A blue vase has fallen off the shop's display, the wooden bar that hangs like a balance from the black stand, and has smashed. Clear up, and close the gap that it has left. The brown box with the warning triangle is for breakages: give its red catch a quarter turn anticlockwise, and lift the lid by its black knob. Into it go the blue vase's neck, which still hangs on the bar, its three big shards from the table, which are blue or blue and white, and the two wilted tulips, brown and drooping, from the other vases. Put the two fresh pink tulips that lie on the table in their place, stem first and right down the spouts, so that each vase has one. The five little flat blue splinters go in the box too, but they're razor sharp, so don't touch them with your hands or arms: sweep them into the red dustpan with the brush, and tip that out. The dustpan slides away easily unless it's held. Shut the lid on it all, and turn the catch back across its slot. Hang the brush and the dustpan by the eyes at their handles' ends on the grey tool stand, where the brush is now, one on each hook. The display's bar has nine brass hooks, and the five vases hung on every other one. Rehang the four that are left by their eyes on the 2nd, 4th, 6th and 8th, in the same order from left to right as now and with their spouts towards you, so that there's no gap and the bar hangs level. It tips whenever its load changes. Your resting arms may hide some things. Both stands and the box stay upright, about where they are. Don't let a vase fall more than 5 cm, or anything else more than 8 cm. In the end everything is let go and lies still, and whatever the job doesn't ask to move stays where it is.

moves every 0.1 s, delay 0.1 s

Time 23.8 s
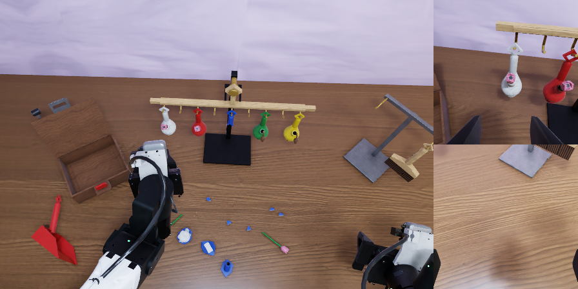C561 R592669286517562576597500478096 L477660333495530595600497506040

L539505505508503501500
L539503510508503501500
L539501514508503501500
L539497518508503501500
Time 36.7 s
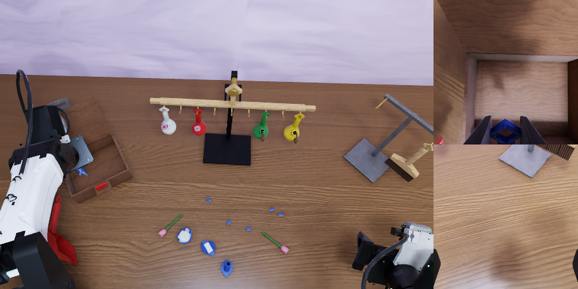C561 R592669286517562576597500478096 L416683340478589541587499549024

L493534503493501497500
L492534504495500497500
L493530505497500498500
L495530505497501498500
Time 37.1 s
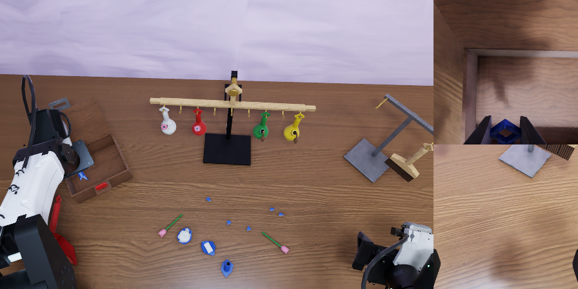C561 R592669286517562576597500478096 L414690342478590538587500549024

L497532502496501497500
L498530498496501497500
L498529496495500497500
L499528496495500497500
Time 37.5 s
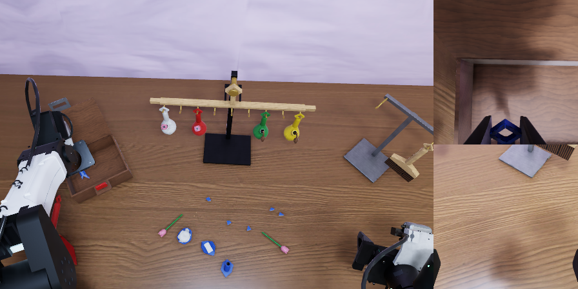C561 R592669286517562576597500478096 L413694343478589539588500548024

L499528496495500497500
L500529494495500497500
L500529493495500497500
L500527494495500497500
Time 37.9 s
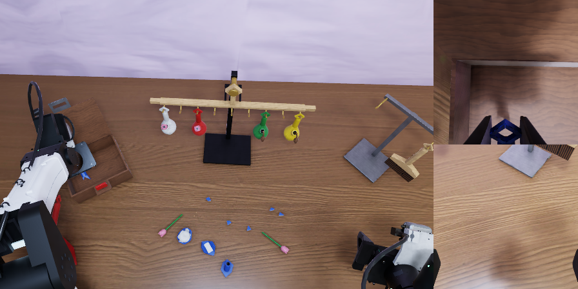C561 R592669286517562576597500478096 L413697344478589540588500548024

L499523494495500497500
L499521494495500497500
L500520493494500497500
L500520493494500497500
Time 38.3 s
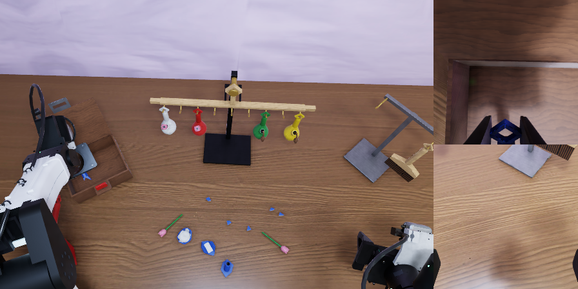C561 R592669286517562576597500478096 L413698344478589540587500548024

L500521492494500497500
L500517493495500497500
L501510495497501498500
L502503497
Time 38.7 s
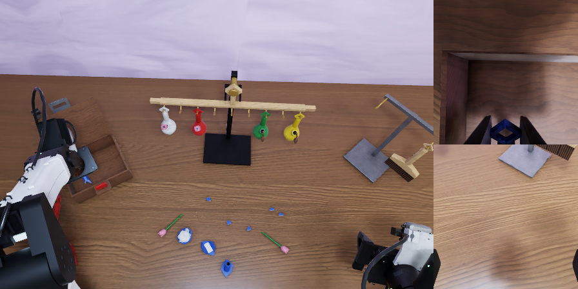C561 R592669286517562576597500478096 L412702343480591536587500549024

L502502498
L502502498
L501501498
hold
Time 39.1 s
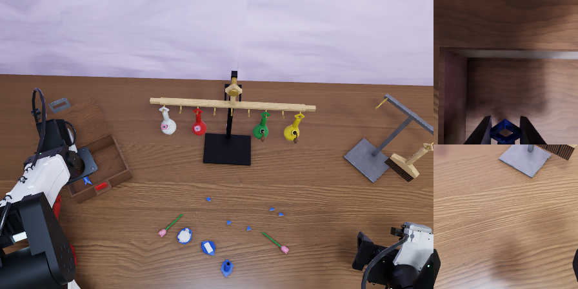C561 R592669286517562576597500478096 L413703343481591536588500548024

hold
hold
hold
hold
L500499501500500500514
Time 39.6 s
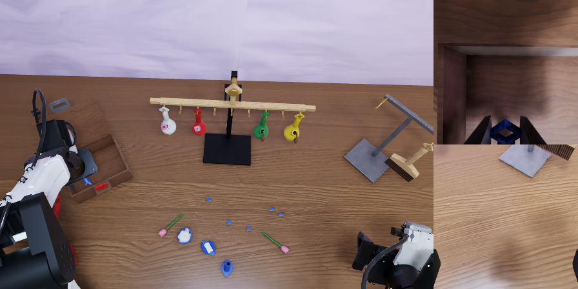C561 R592669286517562576597500478096 L413703342481591536588500548024

L500499501500500500513
L500499501500500500509
hold
hold
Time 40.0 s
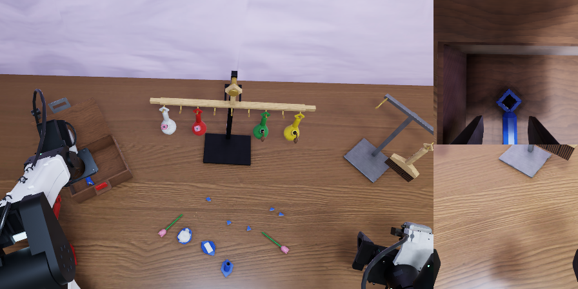C561 R592669286517562576597500478096 L413703342481592535588500548036

L499499501
L499499502
L499499502
L502486500
L505473498
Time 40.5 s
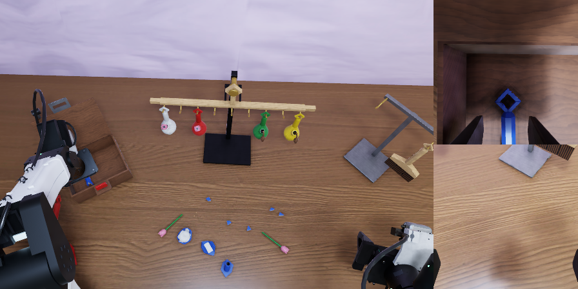C561 R592669286517562576597500478096 L413703342481592535588500548036

L509459496
L512444497504501501500
L524447500508502502500
L537458502510504503500
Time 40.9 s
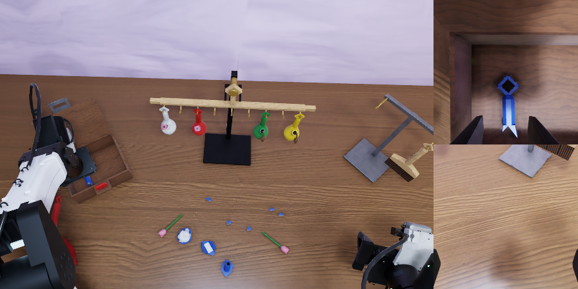C561 R592669286517562576597500478096 L416693340482592535589500547036

L544473501510504502500
L545486499509504502500
L541487501510502503500
L539483505513502504500
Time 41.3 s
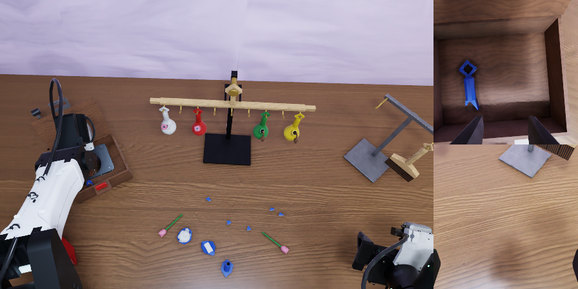C561 R592669286517562576597500478096 L432690339485590541592498538036

L525482507512500503500
L524480508513499503500
L528481508514500503500
L536482505514501503500
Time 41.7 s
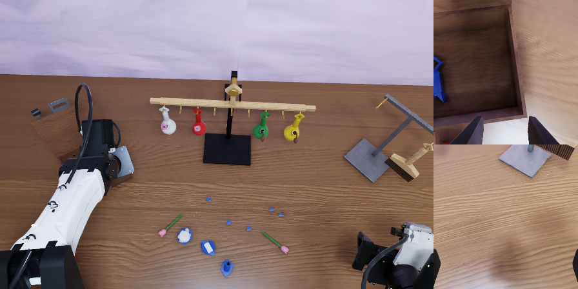C561 R592669286517562576597500478096 L442688340485586549594497534036

L528482505512501502500
L526481507513500502500
L527480508514499502500
L535481506514500503500
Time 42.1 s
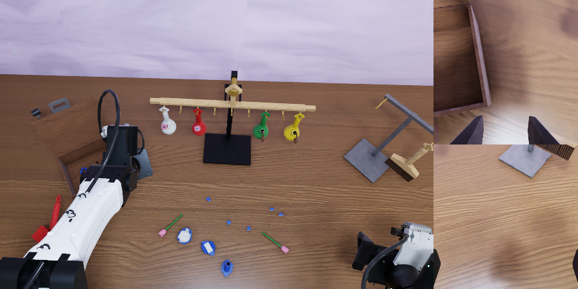C561 R592669286517562576597500478096 L453687340486582555596496529036

L528482506512500502500
L526481506513500501500
L527480506514499501500
L535480505515500502500
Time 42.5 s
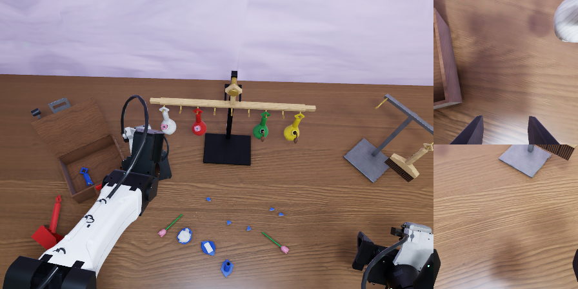C561 R592669286517562576597500478096 L465686340488578561597497524036

L528481505513500501500
L526480506513500501500
L526481506514499501500
L535481505514500501500
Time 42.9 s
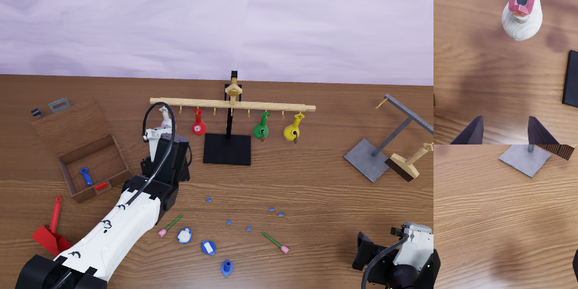C561 R592669286517562576597500478096 L476683341490572568598497518036

L528485504512500500500
L526487505511499500500
L527489507511499501500
L536489507512500501500
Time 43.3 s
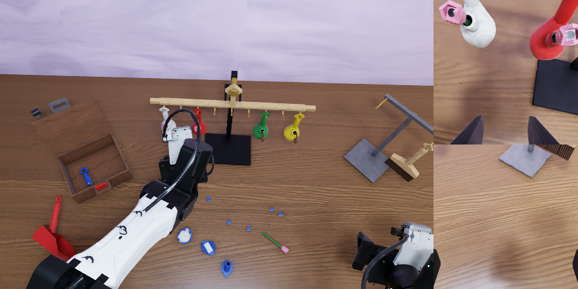C561 R592669286517562576597500478096 L487680341493567574599496513036

L530488506511500500500
L530482509513500499500
L532478512514500499500
L539478512515501499500
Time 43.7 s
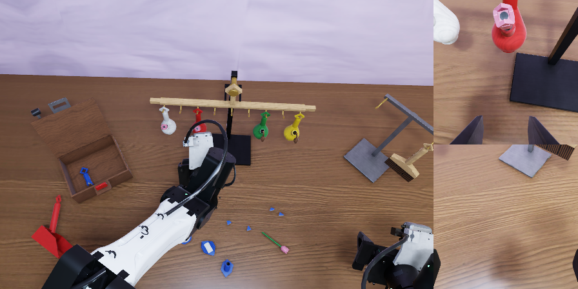C561 R592669286517562576597500478096 L497681340495562578600498507036

L532480510513500499500
L531480509513500499500
L533479509513500499500
L540479510514501499500
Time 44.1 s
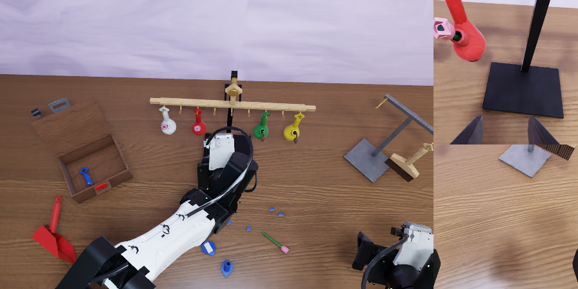C561 R592669286517562576597500478096 L509679341498556583600499503036

L531481508512501499500
L532481507512501499500
L530480507512501500500
L532480508512501500500
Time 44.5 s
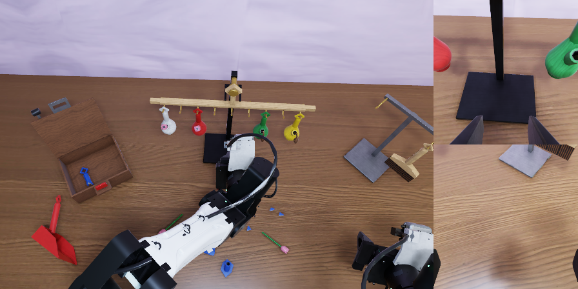C561 R592669286517562576597500478096 L520677342502549587600499498036

L531481506511501500500
L521483505510500499500
L516484506509499499500
L513485505508499499500
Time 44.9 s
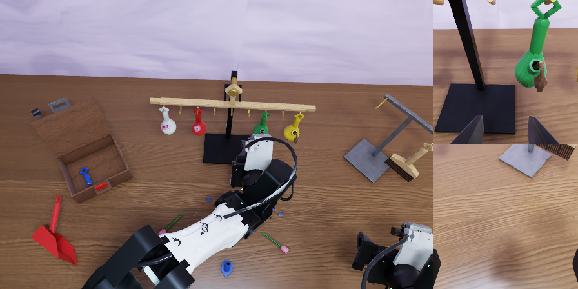C561 R592669286517562576597500478096 L528676342505544590600501494036

L514485505507499499500
L514486504507500498500
L513486503507500498500
L512488503507500498500
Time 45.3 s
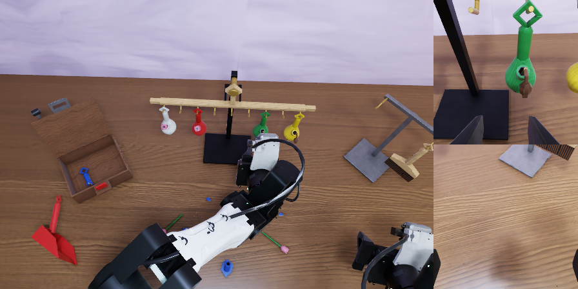C561 R592669286517562576597500478096 L532675343506542591600502493036

L512488504506499499500
L513487504506499498500
L509486504506499498500
L506488502505499498500
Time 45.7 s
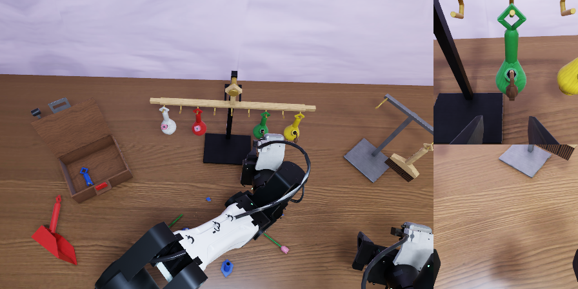C561 R592669286517562576597500478096 L535675343507540592600502492036

L503489502504498498500
L503490502504498498500
L503490502504498498500
L503490502504498498500
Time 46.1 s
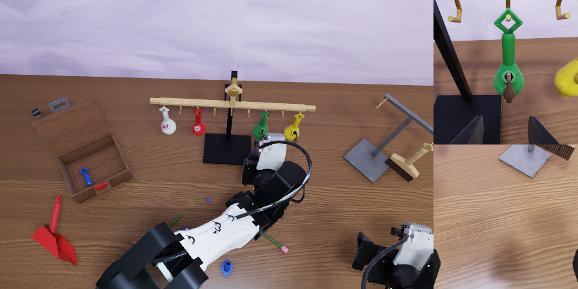C561 R592669286517562576597500478096 L535674343506539592600502492036

L503491502503499498500
L502494501
L500497501
L500499500
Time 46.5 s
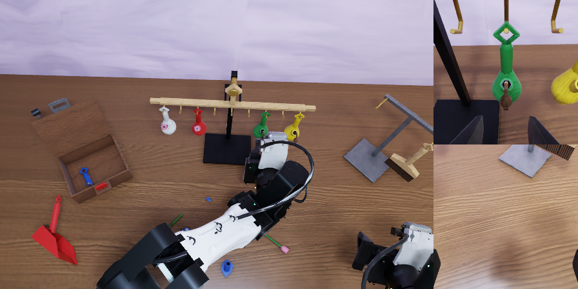C561 R592669286517562576597500478096 L535672343506536593600501493036

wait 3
L499504507
L498507514500499500500
L498509519
L498510520
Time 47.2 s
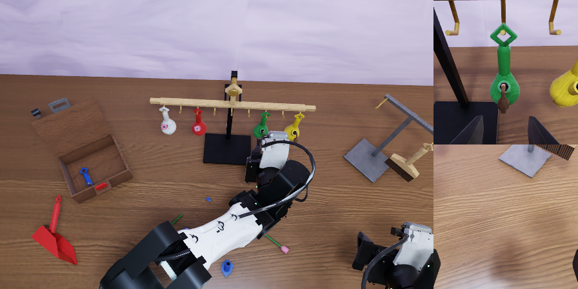C561 R592669286517562576597500478096 L536673345506536593600501494036

L497507518
L499504516
L501502514
L501503513
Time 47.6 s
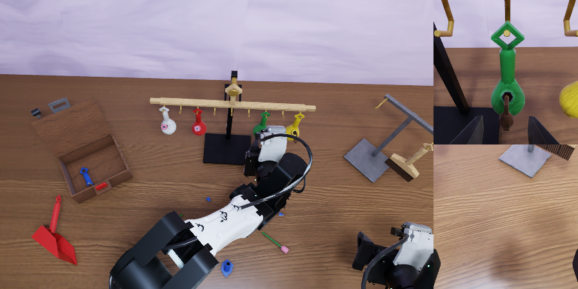C561 R592669286517562576597500478096 L536675350504536593600501495036

L499503510
L499504506
L499503504
L499503503
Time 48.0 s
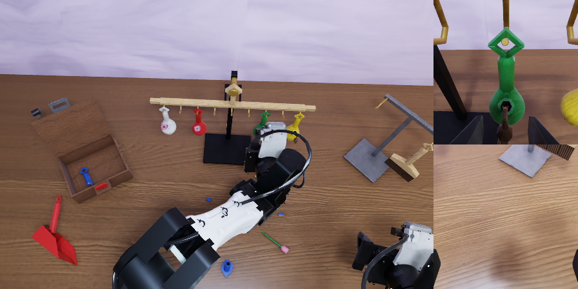C561 R592669286517562576597500478096 L536675352505536593600501495036

L499502503
L499502503
L499502503499501500470
L499502502500501500470
L500501501500501500486
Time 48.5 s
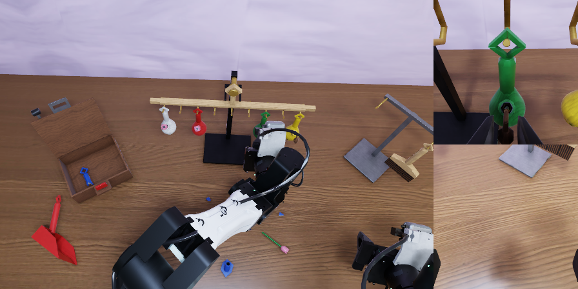C561 R592669286517562576597500478096 L536675353506536593600501494010

hold
hold
hold
L499501499500500500504
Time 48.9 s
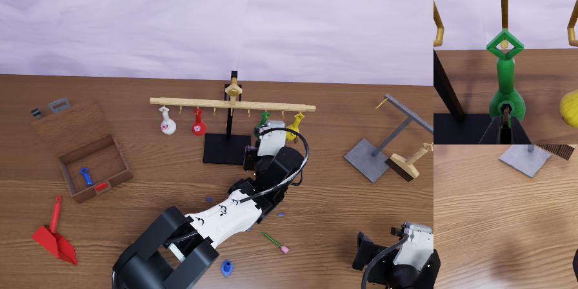C561 R592669286517562576597500478096 L536675353507536593600500493010

hold
L501498496
L502495493
L502491491
L501488489
L499484489
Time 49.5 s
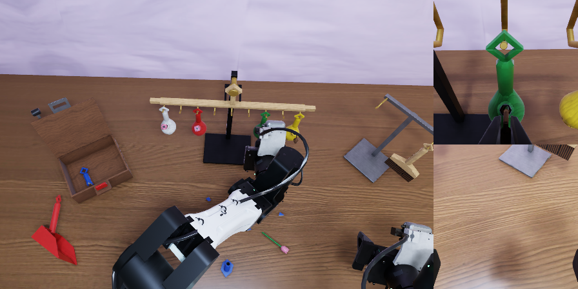C561 R592669286517562576597500478096 L536675353506536593600501493010

L499480487
L499474485
L499469483
L497467483
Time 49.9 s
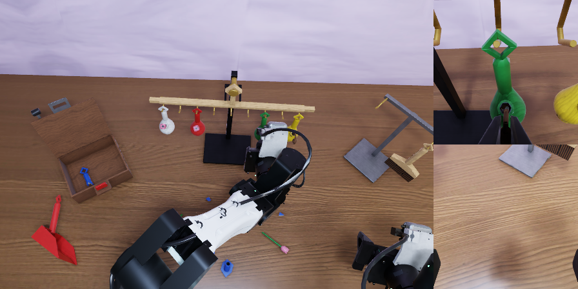C561 R592669286517562576597500478096 L537673350507537593600502492010

L496467482
L495468482
L495469482
L495475485
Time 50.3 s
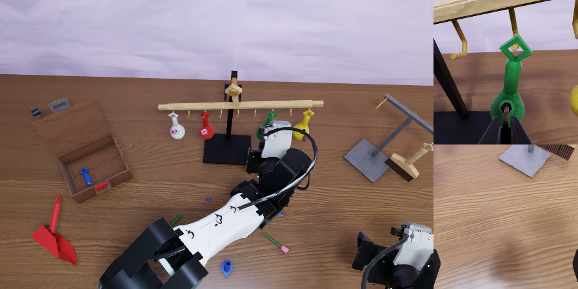C561 R592669286517562576597500478096 L537667347507537593600502491010

L495481489
L495485492
L495487493
L496486494
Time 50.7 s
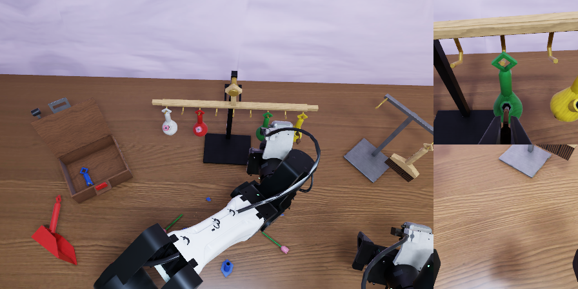C561 R592669286517562576597500478096 L537666346507537593600502492010

L496486494
L497487494
L498491496
L498498498
